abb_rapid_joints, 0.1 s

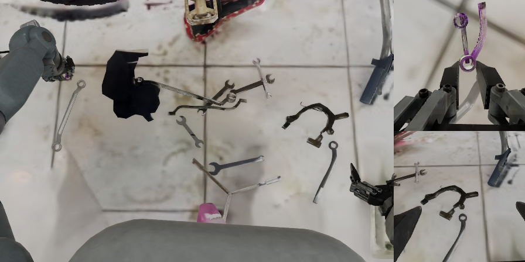R joints -117 61 48 113 30 -7 -11, 309 -378 234, 82 9 -57, 12 -99 1, 101. L joints 16 -55 42 -36 -113 39 -29, 547 426 34, 15 5 -99, 48 -88 3, 18. Camera 103 15 1196, 25 2 -97, 7 -100 0
T_ROB_R: MoveAbsJ [-117.4,61.0,48.4,112.7,29.8,-6.9,-10.7], vmax, fine, tool0;
T_ROB_R: g_MoveTo 101.4;
T_ROB_L: MoveAbsJ [16.1,-54.8,41.9,-35.7,-112.8,39.0,-28.6], vmax, fine, tool0;
T_ROB_L: g_MoveTo 18.3;

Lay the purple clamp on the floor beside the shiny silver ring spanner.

T_ROB_L: MoveAbsJ [15.8,-57.4,43.1,-30.0,-110.9,39.2,-25.1], vmax, fine, tool0;
T_ROB_L: g_MoveTo 0.0;
